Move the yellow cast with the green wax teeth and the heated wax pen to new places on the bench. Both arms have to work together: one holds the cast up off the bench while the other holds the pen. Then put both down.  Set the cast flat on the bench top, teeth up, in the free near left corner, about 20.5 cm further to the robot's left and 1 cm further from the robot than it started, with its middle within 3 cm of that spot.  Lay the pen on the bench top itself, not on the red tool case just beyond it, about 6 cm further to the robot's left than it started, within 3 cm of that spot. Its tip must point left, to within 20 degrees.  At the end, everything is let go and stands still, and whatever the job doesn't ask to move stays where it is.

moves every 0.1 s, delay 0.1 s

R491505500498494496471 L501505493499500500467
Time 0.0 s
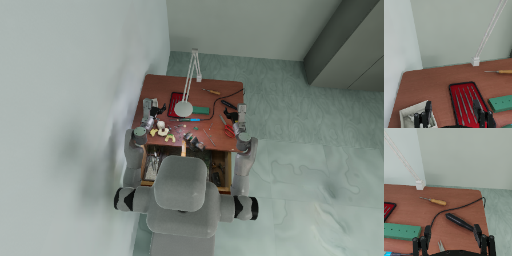C563 R562760418492530595600501508071e567783290 L454761426524525594597499475070e424787299

R483510501497488493471 L503510486498500501467
R475516502495482488481 L505518477497501501478
R470520502494478485500 L506522472496501501494
R466523503493475482500 L507527468495501501500
R464524504492473480500 L507529466495501501500
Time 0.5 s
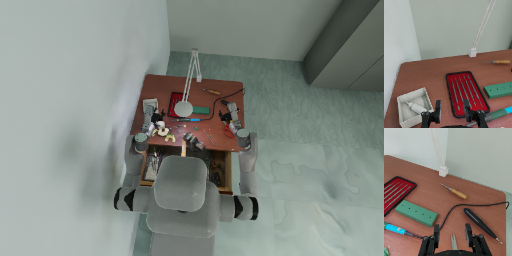C563 R548768419470541586591487538042e580777294 L456768416524529592597500475038e423788290

R464523505492472480500 L508531464495501501500
R465521506493472480500 L508532464495501501500
R465520507494472480500 L508533465494501501500
R464519507494472481500 L508533466494501501500
R463519508493472481500 L508532466495501501500e492489463
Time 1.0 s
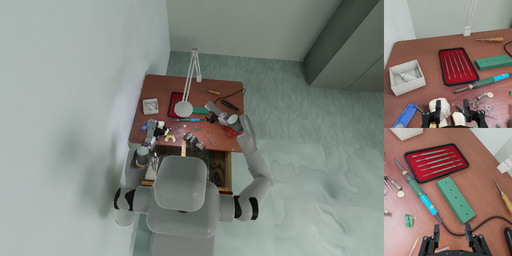C563 R527783419450567554551473581042e592759314 L458783399525537589596500474038e421787271

R459518508493472481500 L508534466495501501500e491487464
R464513508495477485500 L507530471495501502500
R469509507496481488500 L505525476495501501500
R479506504497487491500 L504516484497501500500
R484504503498491494500e479479516 L502512489
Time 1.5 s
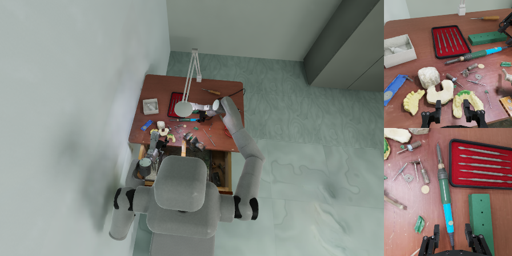C563 R510793422454586522503477597042e578742336 L461797385525545586596499473038e418782256

R492501502499496497500e491486509 L502506494
R500499504 L501504497
R501498502
hold
hold
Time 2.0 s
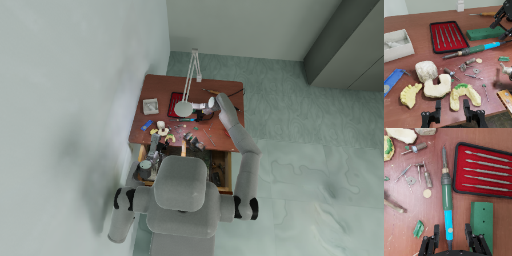C563 R508794422456588519499478598042e573738339 L461798384525545586596499472038e418781254

hold
R491507500499499500487 L503504504497500501500
R482513500498499500486 L506507508495500502500
R478517499498498500491 L507507511495500501500
R479519500498498500500 L507508510495500501500
R482521501497499500500 L505510509495499501500
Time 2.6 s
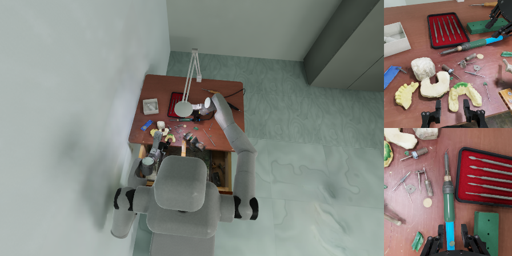C563 R502799423456588517497480598029e567738341 L463802386523552582596500472038e420784259

R483521501497499500500e474495504 L505511508495499501500
R488515501e482494503 L504511506496500500500
R494511502 L503509504
R496506501 L501507502
R496504500 L501505501
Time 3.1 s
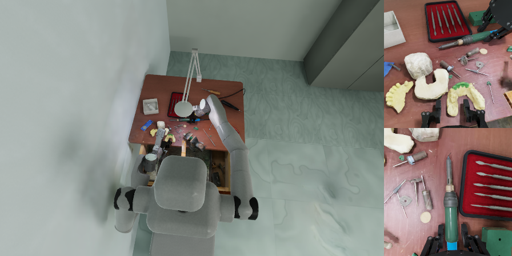C563 R497807424456588514496483598029e558737343 L464808388522557579596500473038e423786265

R498503500500500500470 L501502501500500500462
R499502500500500500470 L501500500500500500462
R499501499500500500479 L501499500500500500475
R499501499500500500479 L501499500500500500483
R500501499500500500479 L501499500500500500483
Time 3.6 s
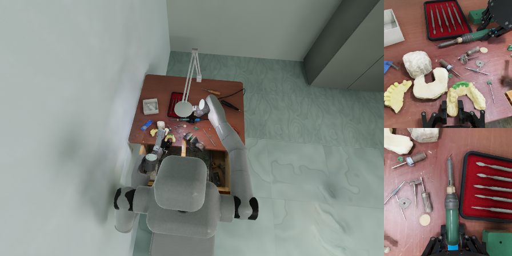C563 R496808424456588514496483598021e556737343 L464809389522557579596500473018e423786265

L501500500500500500483
R500495500 L500493501
R501490500 L500487501
R500479501501501500490 L500476503503500499490
R500472502502502501490 L499470504505500499490e494500504
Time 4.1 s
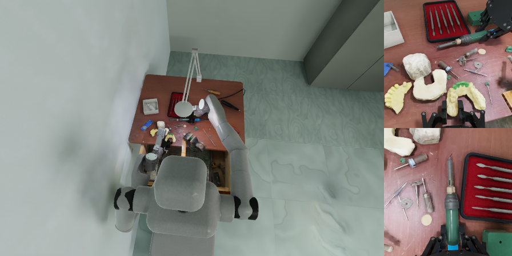C563 R496805423456589514497483599021e558736343 L465804389523557579596500473018e423786266

R500471502502503501490 L499471505507500499490e493499503
R501476501502503500490e517488502 L499474505507500499490
R500485501e511490502 L499486502504500499490
R503494502 L498496501
R501498502
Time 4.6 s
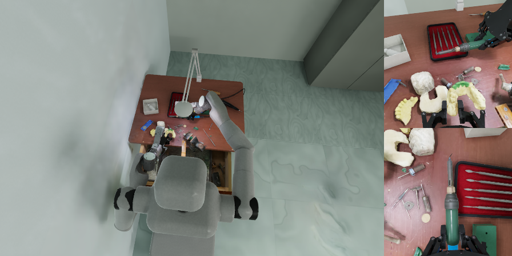C563 R496796423456588517500481598021e564733343 L465795390524550583596500473018e422786266

hold
hold
R499498500
hold
hold
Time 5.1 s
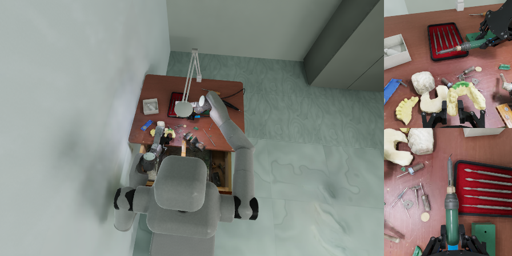C563 R496795424456588518500481598021e563733343 L465795390524550584596500473018e422786266

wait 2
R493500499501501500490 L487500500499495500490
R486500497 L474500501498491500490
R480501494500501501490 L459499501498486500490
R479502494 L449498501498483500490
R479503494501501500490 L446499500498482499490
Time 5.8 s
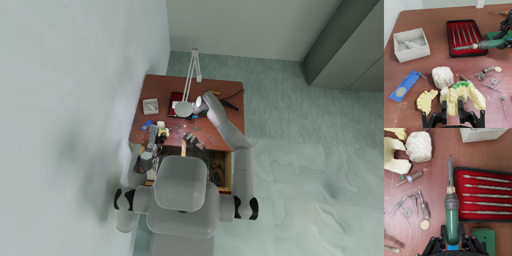C563 R491795424457588520503479598021e562734343 L452795391511552585599500487018e425787265

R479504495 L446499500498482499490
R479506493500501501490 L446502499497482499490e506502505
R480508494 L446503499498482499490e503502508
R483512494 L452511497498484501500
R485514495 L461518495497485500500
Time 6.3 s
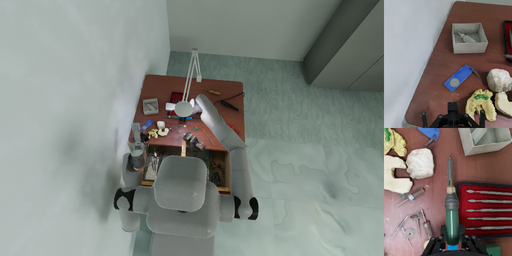C563 R481798422457588522505478597021e556735343 L422797392482556581598500522000e430788265

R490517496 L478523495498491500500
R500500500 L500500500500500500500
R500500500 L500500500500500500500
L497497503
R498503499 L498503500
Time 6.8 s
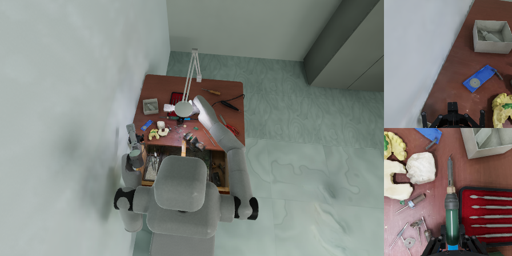C563 R480801422457588522505478597021e553736343 L417800392477556579596500529000e433788265

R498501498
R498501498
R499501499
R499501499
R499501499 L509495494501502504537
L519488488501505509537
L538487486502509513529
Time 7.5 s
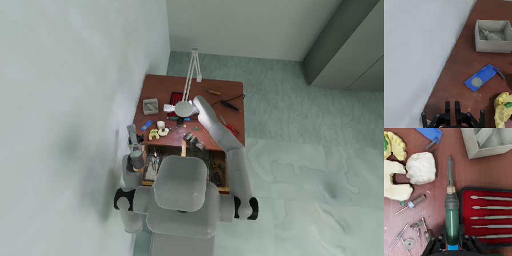C563 R479801422457588522505478597021e553736343 L418800390474555580596504528017e432787263

L549488485503511516510e475489479
L553496487502512514500e476491487
L548499491501511513500
L536501495501508509500
L526502497501506506500
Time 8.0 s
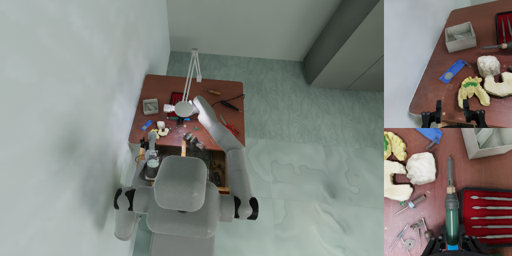C563 R479801422457588522505478597021e553736343 L440795383475543587595528513036e424784257

L512501499500503503500
L506501500
L502500500
L502500500
L502500500
L502500500
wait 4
L498506508497498501500
L495511516494497501500
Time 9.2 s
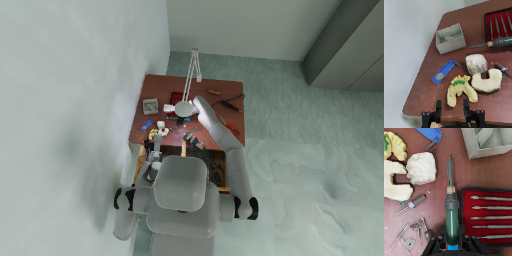C563 R479801422457588522505478597021e553736343 L442796383476543587594532511036e423784258

L493514519494497500500
L490515517495497500500
L492514511497497500500
L494510506
L496507503e493500504
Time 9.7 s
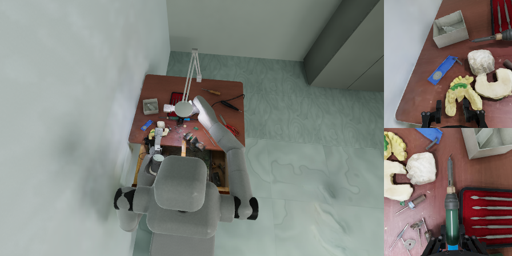C563 R479801422457588522505478597021e553736343 L440803390472550582594533512036e427787266

L496505502e491499504
L497501501500500501464
L499500500499500501464
L499500500500500500476
L500500500500500500484
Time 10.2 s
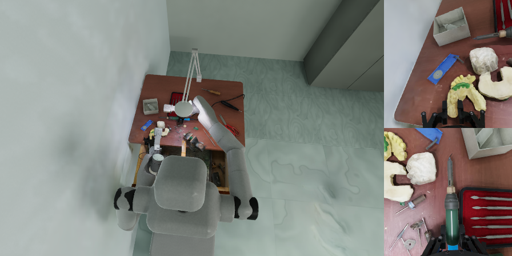C563 R479801422457588522505478597021e553736343 L439805390472550582593533512017e426787267

L499500500500500500484
L499500500500500500484
L499496499500500499490
L498491499500499497490
L496485499502498491490
L495482499503498486490
